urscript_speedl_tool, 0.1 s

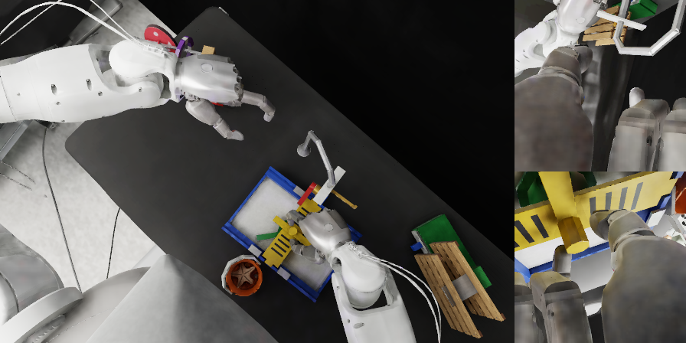R 85 917 52, -38 93 2, 6 5 -100, 31, tips -43 -79 196, -39 -116 195, -19 -80 96, 0 -82 92, 20 -87 81. L -12 686 239, 53 74 -42, 81 -31 49, 50, tips -48 71 199, -46 131 200, -17 78 100, 1 80 93, 21 83 84. Camera 998, 0 98 21, 100 0 0

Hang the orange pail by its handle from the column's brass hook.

speedl(in_tool([-0.002, -0.001, -0.066, 0.00, 0.00, 0.00]), a=5) # right
rq_move(163) # right
set_thumb([0.000, 0.000, 0.000]) # right
set_index([0.000, 0.000, 0.000]) # right
set_middle([0.000, 0.000, 0.000]) # right
set_ring([0.000, 0.000, 0.000]) # right
set_little([0.000, 0.000, 0.000]) # right
speedl(in_tool([0.000, 0.000, 0.000, 0.00, 0.00, 0.00]), a=5) # left
rq_move(116) # left
set_thumb([0.000, 0.000, 0.000]) # left
set_index([0.000, 0.000, 0.000]) # left
set_middle([0.000, 0.000, 0.000]) # left
set_ring([0.000, 0.000, 0.000]) # left
set_little([0.000, 0.000, 0.000]) # left
